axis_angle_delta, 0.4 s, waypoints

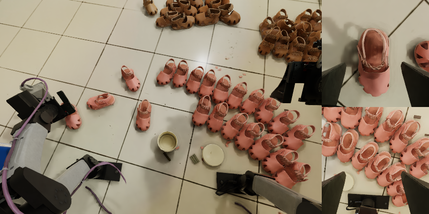R 276 -337 301, 55 6 -83, 5 -100 -3, 87. L 236 496 83, 56 37 -74, 55 -84 -1, 87. Camera 58 3 722, 34 7 -94, 9 -100 -4

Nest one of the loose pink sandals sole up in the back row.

right position: 0.3 6.5 -0.6; rotation: 0.26 -0.67 0.69 24.0
left position: 1.7 1.0 -3.3; rotation: -0.64 0.77 0.04 2.0; gripper: 8.3
